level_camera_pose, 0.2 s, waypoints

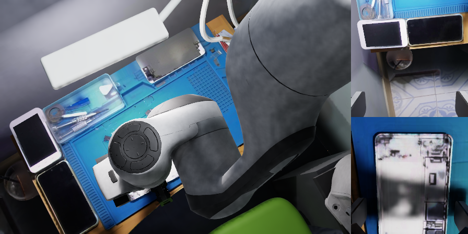R -48 839 67, 1 100 -2, -44 2 90, 85. L -301 545 58, -1 100 -2, 43 -1 -90, 85. Camera 859, 0 98 22, 100 0 0
R488710267501600498456502590085 L425636264499600498543499410085

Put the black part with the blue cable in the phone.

R488701267500600499461501592083
